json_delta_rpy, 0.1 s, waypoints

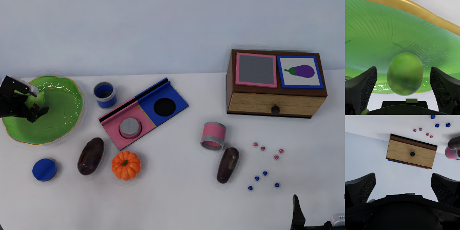R 176 -311 163, 96 -7 -28, 0 98 -22, 100. L 519 443 33, 54 -34 -77, 52 86 -2, 80. Camera 3 2 855, 49 1 -87, -1 -100 -2

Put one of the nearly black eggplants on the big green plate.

{"left": {"position": {"x": 2.7, "y": 3.3, "z": 6.8}, "rotation": {"roll": 0.3, "pitch": -0.5, "yaw": 0.5}}}
